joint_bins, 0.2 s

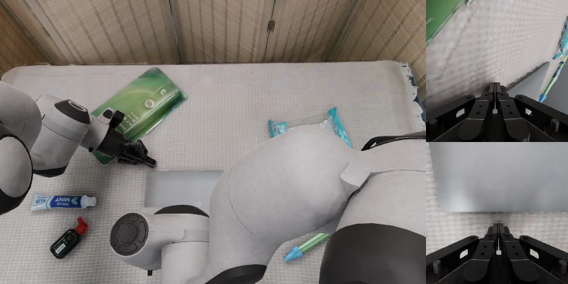R joints -7 28 58 -148 -50 151 49, 194 107 26, -6 -3 -100, 2 -100 3, 1. L joints 10 33 1 -122 -51 115 4, 460 185 21, -22 -74 -63, 11 -66 74, 1. Camera 152 -39 863, 41 4 -91, 2 -100 -3

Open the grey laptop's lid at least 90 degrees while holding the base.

130 129 125 129 126 128 128 0 128 127 128 127 128 128 127 0
